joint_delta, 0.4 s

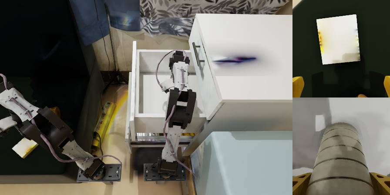R joints -8 118 108 -72 15 -114, 419 -260 388, 10 -26 -96, 96 26 3, 62. L joints 55 105 100 -84 -20 -85, 150 477 435, -28 21 -94, 63 78 -1, 94. Camera -149 -45 1164, 55 -3 -84, -1 -100 2

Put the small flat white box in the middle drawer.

R498506489497501498496 L500516503496448446500
